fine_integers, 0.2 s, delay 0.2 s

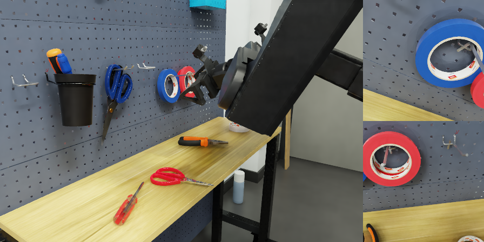R 448 -237 260, 93 -2 -36, -2 -100 0, 99. L 507 -36 211, 94 7 -32, 21 -86 45, 99. Camera -44 625 348, 64 -72 -28, -75 -67 0
44812,-23711,25991,25793,-331,17760,9933,50721,-3584,21113,22748,6652,16574,9913

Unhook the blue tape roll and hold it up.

44812,-23711,25991,25793,-331,17760,9933,54037,-3594,19970,22747,6791,16703,4248
